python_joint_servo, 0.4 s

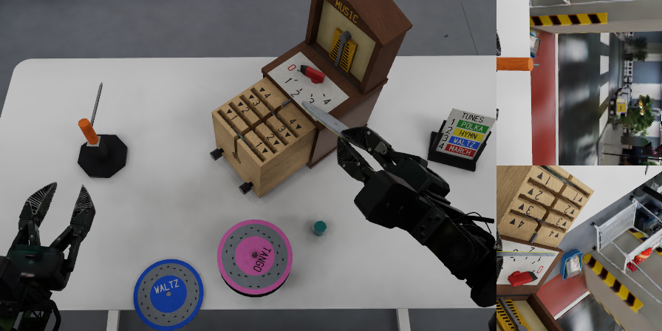R joints -8 -61 15 -153 -25 59 -1, 465 -144 279, 81 40 -42, 58 -54 61, 4. L joints 39 42 3 -126 33 -5 16, 432 300 170, 98 -10 -15, -10 -100 -1, 45. Camera 139 -4 858, 44 1 -90, 0 -100 -1
right.servo_j([-0.138, -1.066, 0.269, -2.675, -0.438, 1.029, -0.011])
right.gripper.move(0.004)
left.servo_j([0.677, 0.733, 0.054, -2.194, 0.580, -0.089, 0.279])
left.gripper.move(0.045)

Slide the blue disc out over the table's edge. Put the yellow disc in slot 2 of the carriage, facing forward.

right.servo_j([-0.532, -0.739, 0.420, -2.572, -0.539, 1.374, 0.031])
right.gripper.move(0.000)
left.gripper.move(0.044)
